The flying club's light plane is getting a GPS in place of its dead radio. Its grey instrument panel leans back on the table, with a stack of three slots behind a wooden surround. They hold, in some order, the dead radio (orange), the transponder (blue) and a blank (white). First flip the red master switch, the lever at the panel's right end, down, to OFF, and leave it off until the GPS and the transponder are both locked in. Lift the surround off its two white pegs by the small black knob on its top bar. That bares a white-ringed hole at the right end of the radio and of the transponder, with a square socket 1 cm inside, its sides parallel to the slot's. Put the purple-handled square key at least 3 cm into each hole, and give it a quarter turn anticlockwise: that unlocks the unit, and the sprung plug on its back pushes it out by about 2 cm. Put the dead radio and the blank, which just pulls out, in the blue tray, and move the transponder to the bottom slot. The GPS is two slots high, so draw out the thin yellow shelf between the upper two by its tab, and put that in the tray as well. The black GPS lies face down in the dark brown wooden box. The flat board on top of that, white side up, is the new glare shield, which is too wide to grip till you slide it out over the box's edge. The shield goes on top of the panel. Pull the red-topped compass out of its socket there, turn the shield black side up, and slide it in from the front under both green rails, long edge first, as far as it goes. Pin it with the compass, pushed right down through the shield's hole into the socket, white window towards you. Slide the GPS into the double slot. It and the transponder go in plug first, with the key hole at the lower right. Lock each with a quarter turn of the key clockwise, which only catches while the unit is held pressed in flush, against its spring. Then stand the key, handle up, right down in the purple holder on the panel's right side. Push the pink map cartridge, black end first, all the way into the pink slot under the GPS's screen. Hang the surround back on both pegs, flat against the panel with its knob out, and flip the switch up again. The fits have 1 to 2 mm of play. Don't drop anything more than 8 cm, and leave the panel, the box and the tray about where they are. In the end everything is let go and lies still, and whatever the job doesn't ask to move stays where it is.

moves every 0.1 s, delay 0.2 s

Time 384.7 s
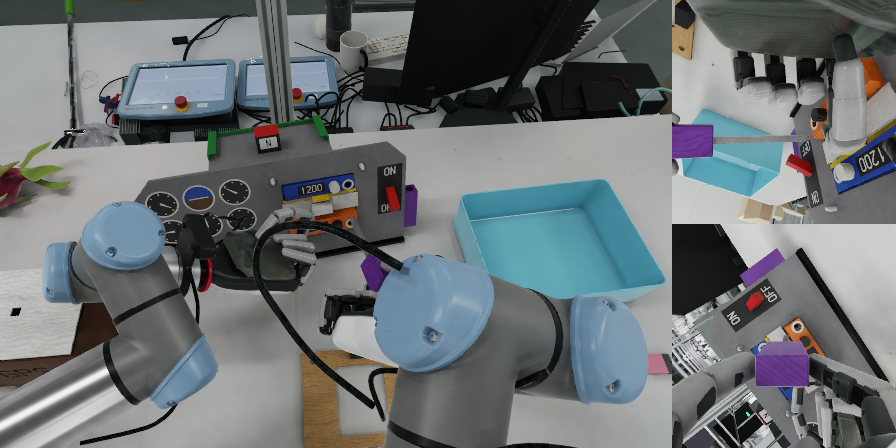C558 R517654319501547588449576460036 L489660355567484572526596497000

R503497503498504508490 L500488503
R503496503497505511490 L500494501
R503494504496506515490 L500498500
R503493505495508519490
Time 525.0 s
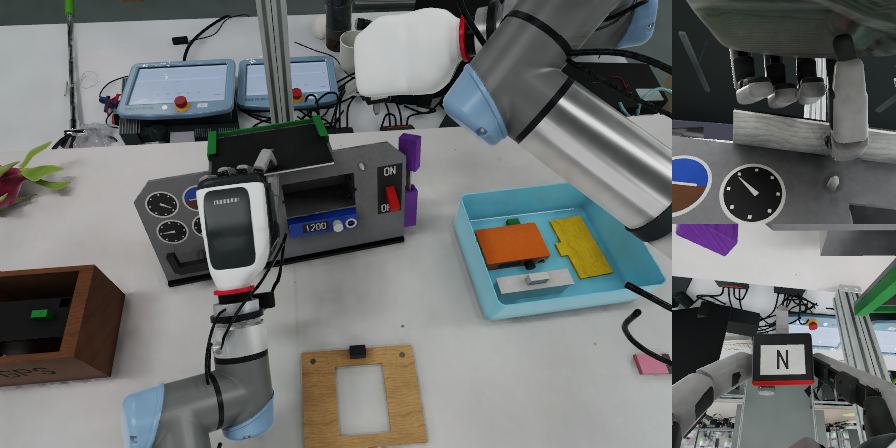C558 R519629398488581557402500479042 L475641364521531593494406533005

L499502504
L500501504
L499501503
L499501503
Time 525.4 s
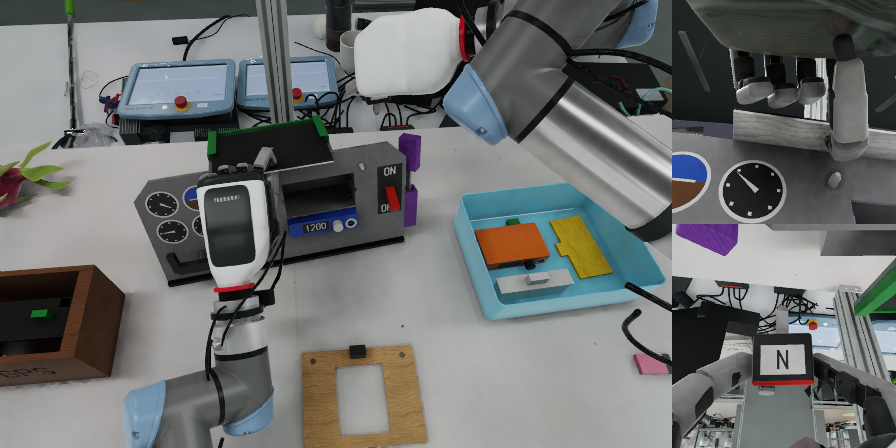C558 R519629398488581557402500479042 L475642365521531593494406533005

L499501503
L499501504
L499501503501500500500
L499501503
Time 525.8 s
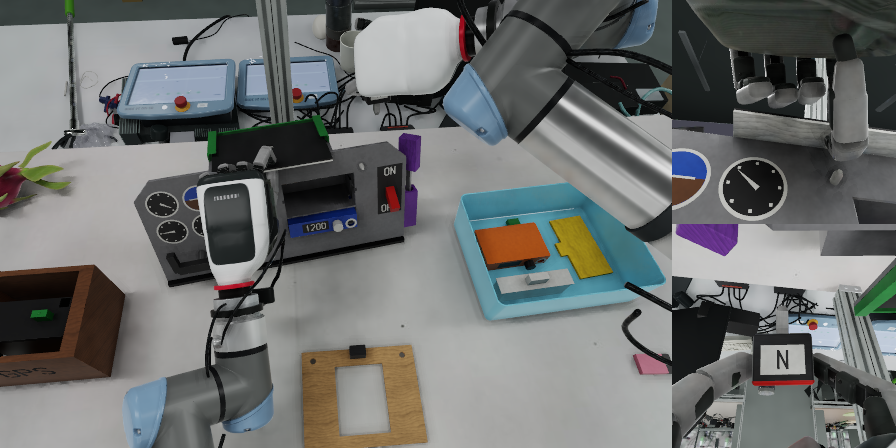C558 R519629398488581557402500479042 L475642366521531593494406533005

L500501503
L500501503
L499501503
L499501502
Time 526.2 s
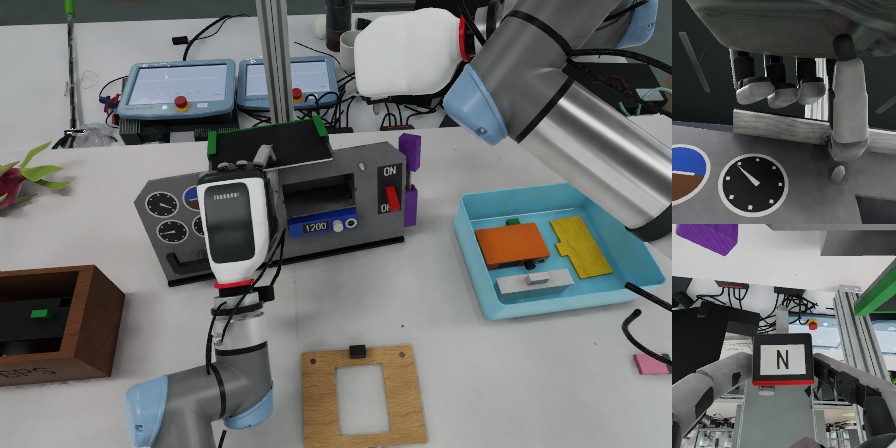C558 R519629398488581557402500479042 L475642367521530593493406532005

hold
hold
hold
hold
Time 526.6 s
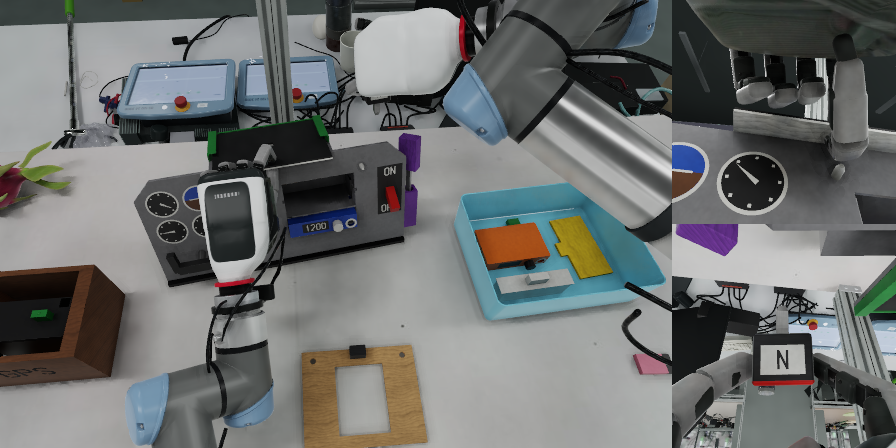C558 R519629398488581557402500479042 L475643367522530593493406532005

hold
L500500500
L500500500500500500522
L500500500500500500522
L500500500500500500511
L500500500500500500505
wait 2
